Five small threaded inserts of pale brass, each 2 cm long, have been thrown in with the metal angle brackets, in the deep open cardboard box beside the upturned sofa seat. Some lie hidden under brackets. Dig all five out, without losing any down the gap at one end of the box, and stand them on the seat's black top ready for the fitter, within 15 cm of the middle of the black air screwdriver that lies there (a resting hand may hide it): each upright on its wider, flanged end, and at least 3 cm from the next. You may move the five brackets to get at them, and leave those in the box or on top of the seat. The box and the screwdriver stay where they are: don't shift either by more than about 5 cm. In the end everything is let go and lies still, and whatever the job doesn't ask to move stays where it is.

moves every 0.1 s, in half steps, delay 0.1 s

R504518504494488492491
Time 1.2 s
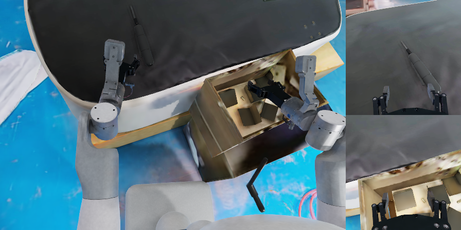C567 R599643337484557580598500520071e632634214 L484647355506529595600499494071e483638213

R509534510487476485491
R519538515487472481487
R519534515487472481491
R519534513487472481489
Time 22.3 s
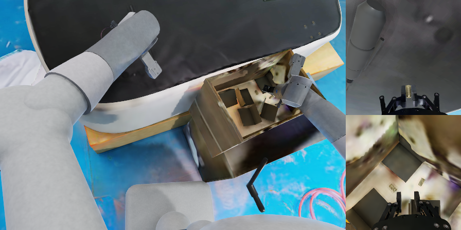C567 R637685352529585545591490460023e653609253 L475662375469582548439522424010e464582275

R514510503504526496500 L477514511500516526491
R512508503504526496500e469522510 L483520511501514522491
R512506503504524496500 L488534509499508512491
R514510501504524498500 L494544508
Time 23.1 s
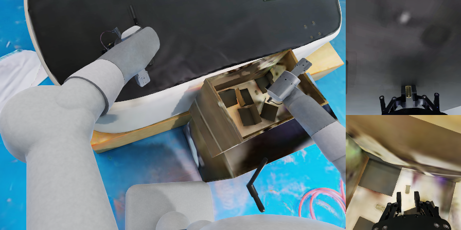C567 R646688352550580533569487428023e642615258 L469670378461576552428510431011e471587277

R514502507504524496500 L502498498500502502516
R517502509504526494500
R506502506502514498500 L500482496
R494498506 L500470494
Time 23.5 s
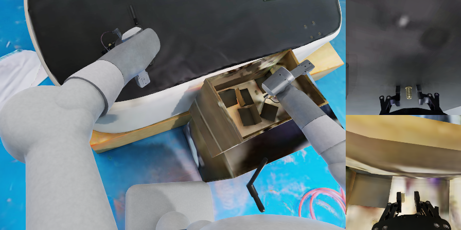C567 R650689353559577525555485418023e636616263 L470670378461576552427509432028e471586277

R496498504 L500468498
L502474498
L502480498
L500482498
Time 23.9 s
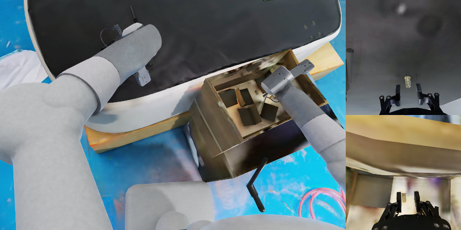C567 R650689353559577525554486417023e635616263 L470665377461576552427509432028e467583276

L500484496
L502482496
L502482498
L502486500
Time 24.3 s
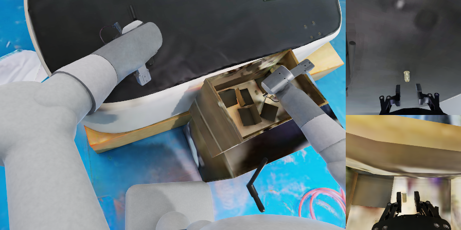C567 R650689354558577526554486417023e635616263 L470662376461576552427509432028e466582276

L500494500
hold
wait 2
R500516500
R500534500
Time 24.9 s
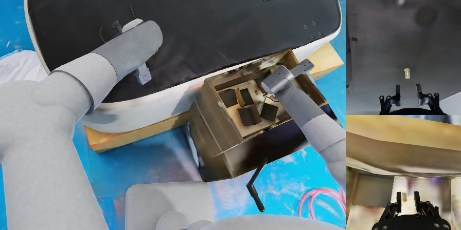C567 R649689354558577526555486417023e634616263 L471661376461576552427509432028e465581276

R500538498
R500534498
R500526500
R500520500
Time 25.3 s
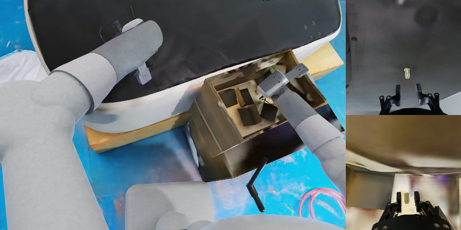C567 R649697354558577526555486417023e631617264 L470661376461576552427509432028e465581276

R500510500500498498476
R500506500500498498476
R502504498500500498487
R502504498500500500491
